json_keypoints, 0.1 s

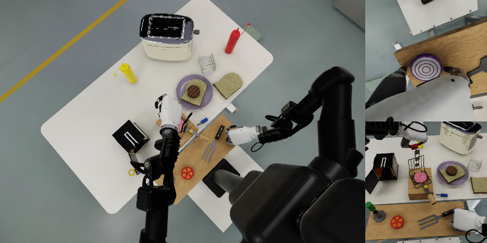R 232 -150 8, 11 -4 -99, 37 93 0, 65, tips -21 102 188, -19 182 201, -34 117 152, -55 123 145, -76 129 139. L 506 34 260, 32 10 -94, 32 -95 1, 27, tips 20 132 171, 22 195 183, 30 145 130, 52 150 125, 74 154 119. Camera 347 99 953, 13 -12 -98, -71 -71 0
{"right": {"points": [218.8, -145.0, 127.2, 216.7, -189.5, 8.0, 247.9, -110.6, 8.2], "thumb": [-21.0, 101.7, 188.2], "index": [-18.8, 182.0, 201.3], "middle": [-33.9, 117.4, 152.0], "ring": [-54.9, 123.1, 145.1], "little": [-76.0, 129.2, 139.4]}, "left": {"points": [467.7, 21.8, 373.1, 513.5, 11.6, 260.2, 498.5, 55.9, 259.9], "thumb": [20.4, 131.8, 171.3], "index": [22.4, 194.6, 183.2], "middle": [30.3, 145.2, 130.3], "ring": [52.1, 150.0, 124.7], "little": [73.7, 154.0, 119.2]}}

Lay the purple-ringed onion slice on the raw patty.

{"right": {"points": [219.1, -145.3, 127.4, 219.5, -183.4, 8.1, 245.8, -116.8, 8.4], "thumb": [-21.0, 105.1, 187.8], "index": [-19.8, 177.8, 202.3]}, "left": {"points": [467.4, 22.0, 373.3, 509.0, 24.5, 260.3, 502.6, 43.5, 260.2], "thumb": [20.3, 131.5, 171.3], "index": [22.4, 194.2, 183.2]}}
